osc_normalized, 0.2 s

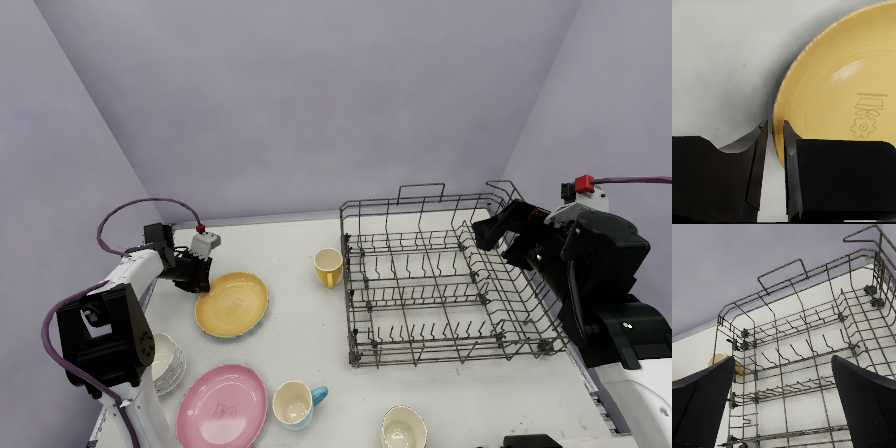R 325 -299 369, 97 -4 -23, -13 -92 -38, 88. L 474 375 47, 44 -27 -86, -50 -87 2, 13. Camera -44 15 812, 69 -3 -73, -7 -100 -3

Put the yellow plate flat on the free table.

[0.000, 0.000, 0.000, 0.000, 0.000, 0.000, -1.00, -0.001, -0.002, 0.010, -0.004, -0.005, 0.000, 1.00]
